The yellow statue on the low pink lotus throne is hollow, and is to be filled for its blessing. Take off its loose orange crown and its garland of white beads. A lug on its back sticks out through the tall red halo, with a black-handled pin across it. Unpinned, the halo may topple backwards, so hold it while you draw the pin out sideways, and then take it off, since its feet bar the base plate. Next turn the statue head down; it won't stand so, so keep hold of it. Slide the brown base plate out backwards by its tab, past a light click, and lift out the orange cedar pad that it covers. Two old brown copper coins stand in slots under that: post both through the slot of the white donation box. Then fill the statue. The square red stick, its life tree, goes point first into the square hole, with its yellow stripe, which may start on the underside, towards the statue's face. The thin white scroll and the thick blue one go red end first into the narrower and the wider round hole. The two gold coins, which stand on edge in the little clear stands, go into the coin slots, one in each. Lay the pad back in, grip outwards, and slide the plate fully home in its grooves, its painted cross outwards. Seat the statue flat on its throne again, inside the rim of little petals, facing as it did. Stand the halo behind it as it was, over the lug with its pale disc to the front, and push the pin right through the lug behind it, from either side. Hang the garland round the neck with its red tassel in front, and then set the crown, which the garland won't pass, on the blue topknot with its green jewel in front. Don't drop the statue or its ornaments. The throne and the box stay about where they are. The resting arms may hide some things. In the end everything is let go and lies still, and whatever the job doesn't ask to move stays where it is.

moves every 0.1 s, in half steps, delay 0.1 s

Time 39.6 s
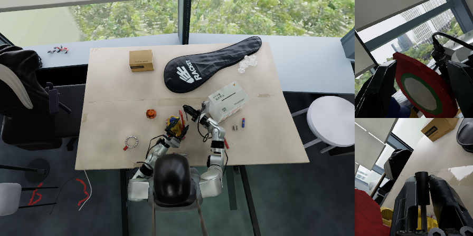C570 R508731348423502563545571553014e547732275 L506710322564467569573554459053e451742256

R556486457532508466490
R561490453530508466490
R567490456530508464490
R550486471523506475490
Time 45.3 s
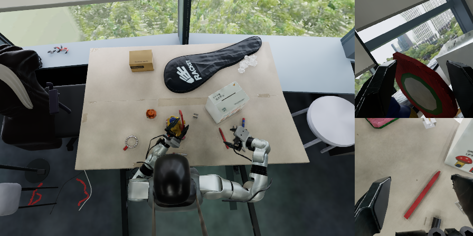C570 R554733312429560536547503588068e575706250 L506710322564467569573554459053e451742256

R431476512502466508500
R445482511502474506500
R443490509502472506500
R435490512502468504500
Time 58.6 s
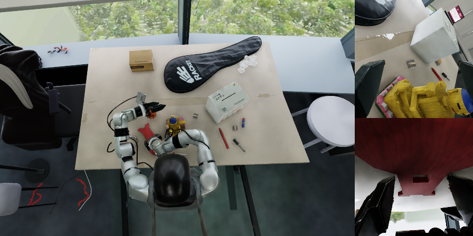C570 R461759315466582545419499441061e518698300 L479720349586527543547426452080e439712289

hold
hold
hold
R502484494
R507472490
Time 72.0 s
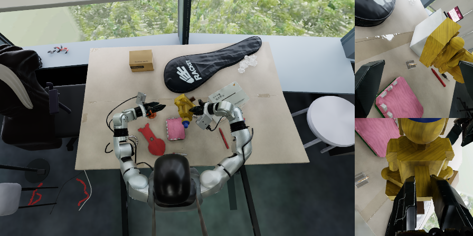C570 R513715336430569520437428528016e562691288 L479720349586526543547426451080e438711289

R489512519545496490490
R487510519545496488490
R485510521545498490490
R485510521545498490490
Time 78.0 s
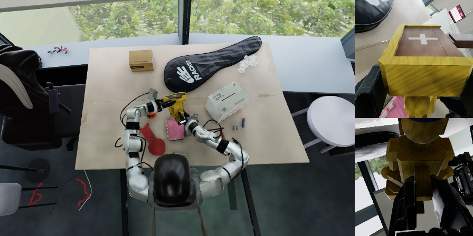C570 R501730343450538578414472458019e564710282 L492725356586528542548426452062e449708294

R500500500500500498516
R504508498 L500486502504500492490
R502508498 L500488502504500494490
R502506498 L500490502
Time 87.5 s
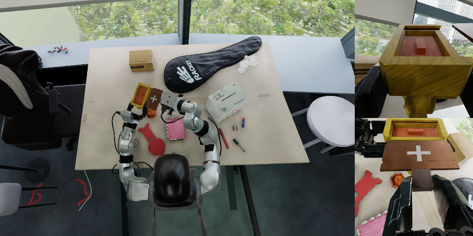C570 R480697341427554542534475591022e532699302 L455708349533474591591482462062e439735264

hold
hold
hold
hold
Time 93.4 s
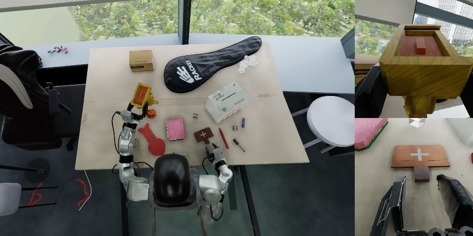C570 R538751304465540585593502538035e533732224 L455707349533474591591483462062e438735263

R467460526522478509485 L525502445513514521490
R454444532529470512491 L538502426516522529490
R452444527529468512500 L546498422518524529490
R469464516518478509500 L533494448513516519490
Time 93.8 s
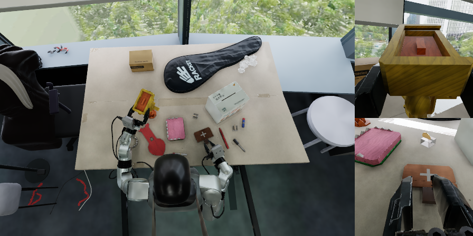C570 R532743308450526583586500552021e535734227 L459709338546474585588498452062e436736257

R471464512516476507500 L533498450511516517490
R467456512518472505500 L535504442511520521490
R471464512516476503500 L529508449507516518490
R471464508514476503500 L533504448507518518490
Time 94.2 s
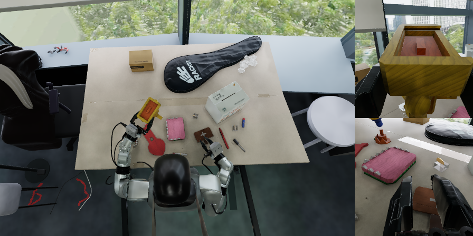C570 R526736310437517576577496564021e539736232 L465709329558475577581511442062e434735250

R468458508516470501500 L537506440507520518490
R474464507514474501500 L531508448505516516490
R474462505512474499500 L531506446507518516490
R470460502510470497500 L535510440507520518490
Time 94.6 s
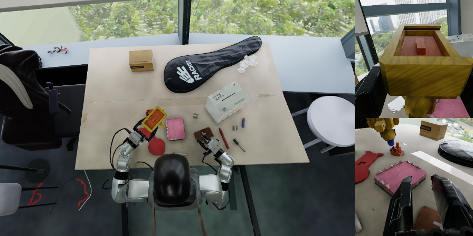C570 R521730311426511566565490575021e544737237 L471710320569478569573522435062e432733245

R474464503510474497500e538496534 L529512447505518516490
R474464499510474495500e538494534 L529508446505518514490
R470460498510470493500 L531512438503520516490
R472462500508474494500 L527512445501516514490
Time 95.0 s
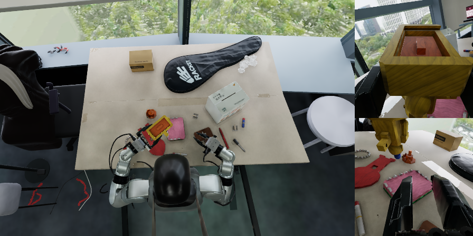C570 R516723310416511552550482585021e550736244 L477712309579485559560531427062e431732240

R470462496509472490500 L514504471502508508490
R468458494509468486500 L502500492
R462450492509462482500 L498504500
R462452490507462480500 L498504502
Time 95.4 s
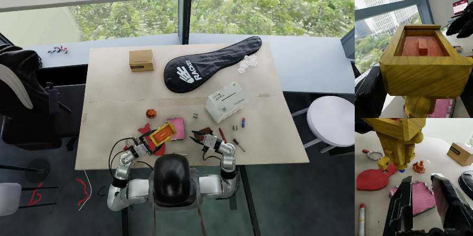C570 R510715309408516535530472591021e557732255 L479712306583487555556535425062e430730238

R465454488505464478500 L498506502
R465456488505466476500 L498506502
R467458488503468474500e532428582 L496506500
R467462488504468472500e524420577 L498504500
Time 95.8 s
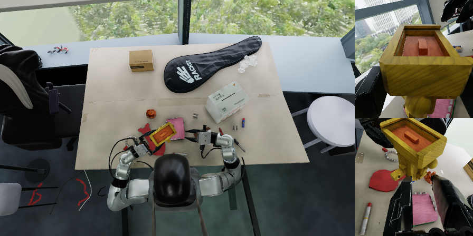C570 R503707305406530515503464593021e562723270 L479712306582487555556535425062e430730237

R468464492502472470500
R466462494502474472500
R466468494502476468500
R466472496502478468500
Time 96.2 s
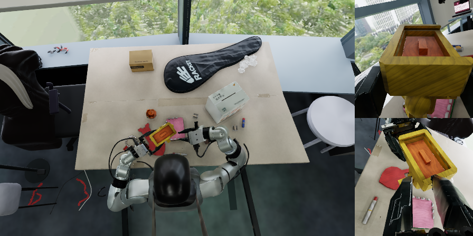C570 R497701302413549498477462589021e563708284 L478713306582487556557534425062e430730237

R466478498504480464500
R464480502506484464500e468406542
R462486508510488462500e462408534 Le492492502
R461492512510490466500 Le490492501
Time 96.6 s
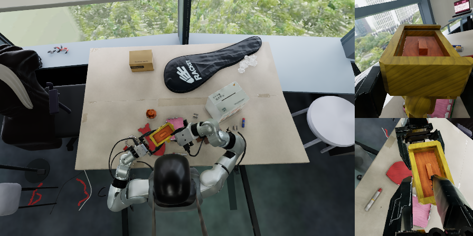C570 R491698299428568490455464582021e557694293 L478713306582487556557534425062e430730237

R471496514507494478500
R477500523507500486500
R479496525511502491500
R477494523512502493500e484466503
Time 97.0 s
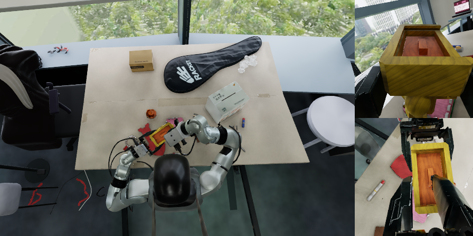C570 R486701300439578488446470578021e552686296 L479712306582487556557534425062e429729237

R481492523512502497500e490466499
R483492519508502498500
R481490517508500498500
R481486517510500499500
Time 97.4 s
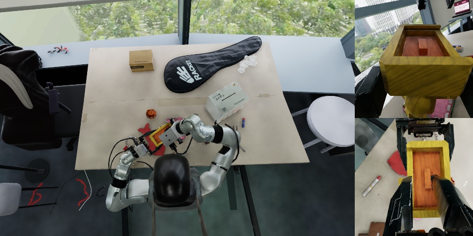C570 R484703301444582489443471577021e549682297 L478712306582487556557534425062e429729237

R481486519512502499500
R487484519510504501500
R491480518508504504500
R493478516508506506500
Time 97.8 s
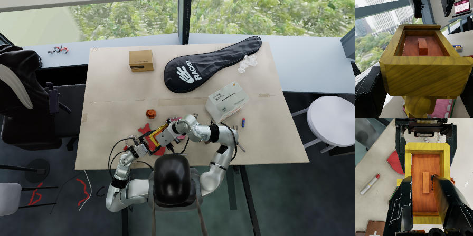C570 R483704302447584490441472576021e547681297 L478712306582487556557534425062e429729237

R493476514508504506500
R493476514508504506500
R493476514508504506500
R493480510506502506500
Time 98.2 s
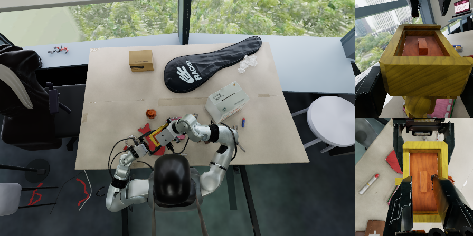C570 R482703303446584492442470576021e547681297 L478712306582487556557534425062e429729237

R496486506
R498492504
hold
hold
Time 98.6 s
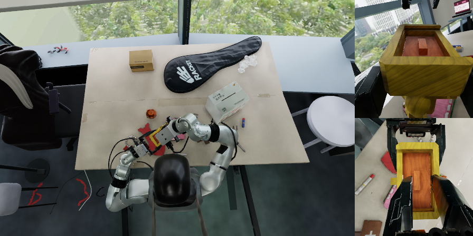C570 R482702304444583494443467575021e547681297 L478712306582487556557534425062e429729237

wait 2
R500520508496502500500
R499542516492504498500
R499550518494504498500
R499546516
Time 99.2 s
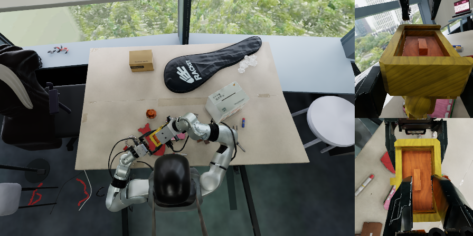C570 R482706305444583492444470577021e547683298 L478712306582487556557534425062e429729237

R497534510
R498528506
R498516502
R500510500
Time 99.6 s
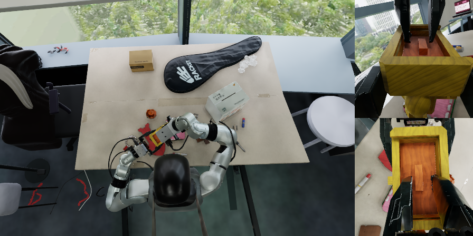C570 R481710307444583492444470577021e547686298 L478713306582487556557534425062e429729237

R500506500
R500506500
R500506500498500500479
R500506500498500500479
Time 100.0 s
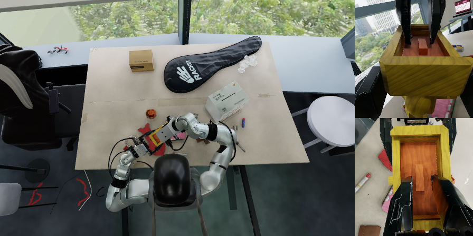C570 R481711307445583492444470577009e547686298 L478713306582487556557534425062e429729237

R500504498498500500491
R500502500500500500492
R500502500500500500492
R500502500500500500492
R500500498
R502496498
R504492496494498506492e512494495
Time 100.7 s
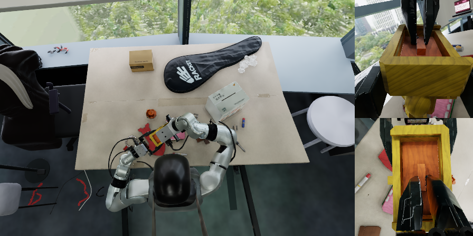C570 R481711307445583492444470577008e548687298 L478713306582488556557534425062e429729237

R506488496489494511492e516500493
R506484496485492517492
R504482496485490521492
R504482496487492519492
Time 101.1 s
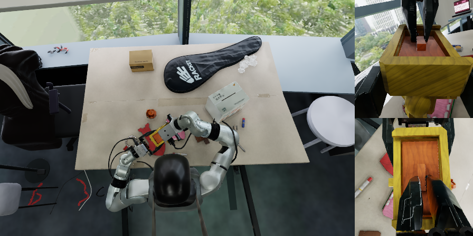C570 R482710307438577484444471577008e550688297 L478713306582487556557534425062e429729237

R504482496489492517492
R498486494493496510492
R494490492496498506492
R497486490
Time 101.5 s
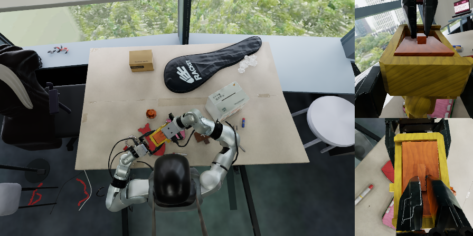C570 R482708306434572479444471578008e551690297 L478712306582487556557534425062e429729237

R497478488
R499470486502498500492
R501466486504498498492
R503458484
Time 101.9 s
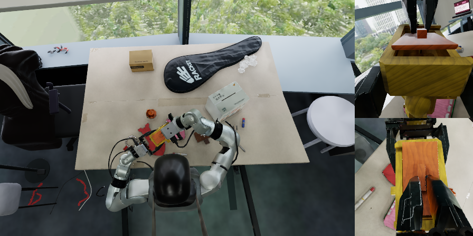C570 R482705305434572480444471578008e551688297 L479712306582487556557534425062e429729237

R505450480
R505462484e502470492
R505480490e504480494
R502494496
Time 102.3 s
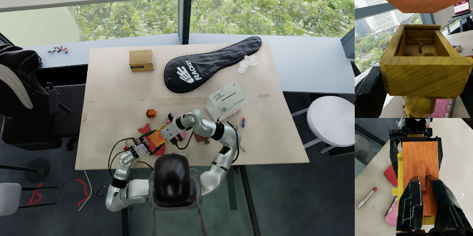C570 R482699303434573481444470577008e551684296 L479712306582487556556534425062e429729237

R500498496
R500496498
R500494498
R500496498
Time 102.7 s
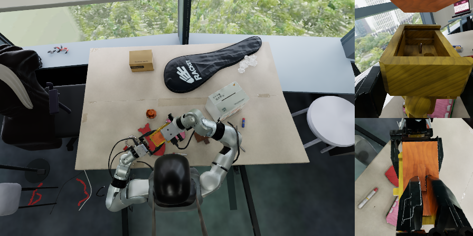C570 R482699302434572480444470577008e551683296 L479712306582487556556534425062e429729237

hold
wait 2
R499476522496516506492
R495452546493530512492
R496448570489542513492
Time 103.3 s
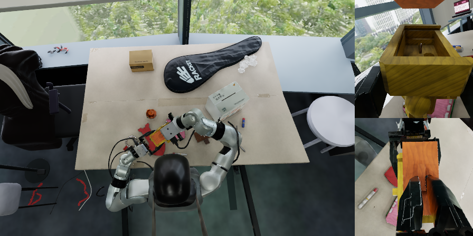C570 R482696305431571483450470581008e550682296 L478712306582487556557534425062e429729237

R498458578487544515492
R503480584487544511492
R507494589487544509492
R507502562494530506492
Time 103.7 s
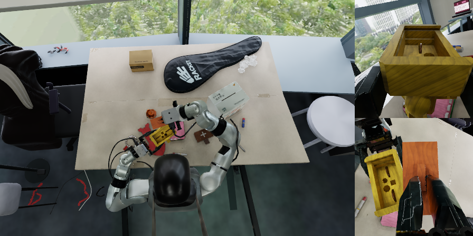C570 R482690319423564496475475593008e549681296 L478712306582487556557534425062e429729237

R509514561494530504492
R512524567492532504492
R512526565492530502492
R515534563492530500492
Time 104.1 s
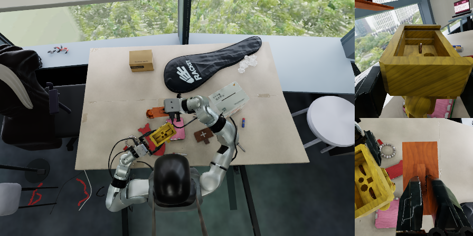C570 R483693331422562508494479598008e547682297 L478712306582487556557534425062e429729237

R517542563492530500492
R517544561492530500492
R519550559492530500492
R521554557492530498492
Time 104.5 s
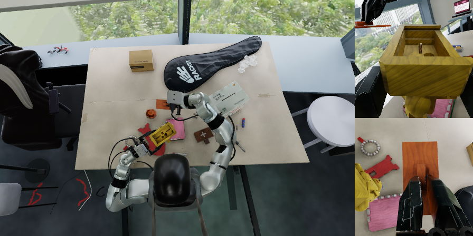C570 R486701341424562518511485598008e546686299 L478712306582487556557534425062e429729237

R521558555490530495492
R523560551490528495492
R525568549490528493492
R525570547490528493492
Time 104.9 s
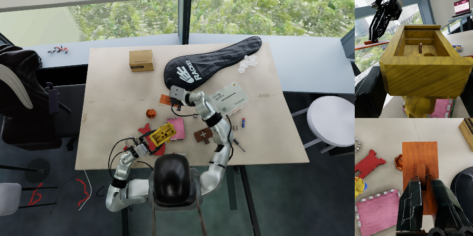C570 R490711349428565525526491596008e544689300 L478712306582487556557534425062e429729237

R516544531496518496492
R517546525494518494492
R521558523494520494492
R526574529490526491492
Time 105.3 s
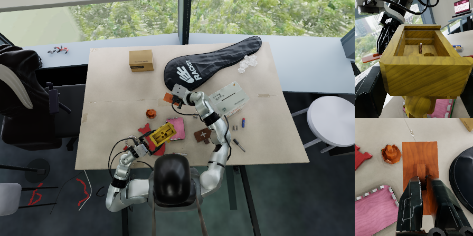C570 R493721354434568531538495592008e542693300 L478712306582487556557534425062e429729237

R519550519494518494492
R521550515492518492492
R524562509491520489492
R529578512487524487492
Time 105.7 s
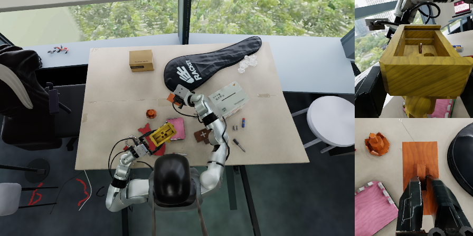C570 R497731357440572535550500587008e541697300 L478712306582487556557534425062e429729237

R520552507492516492492
R522552501493514490492
R524562495491516489492
R529574492489518487492
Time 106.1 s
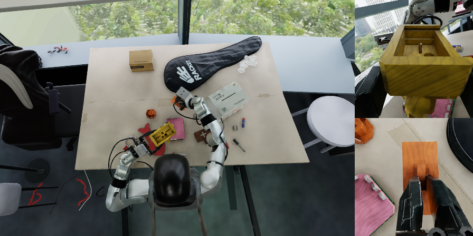C570 R501743358448578536559503581008e539701300 L478712306582487556557534425062e429729237

R516578493492512492492
R506574496498506494492
R500548502
R502528504
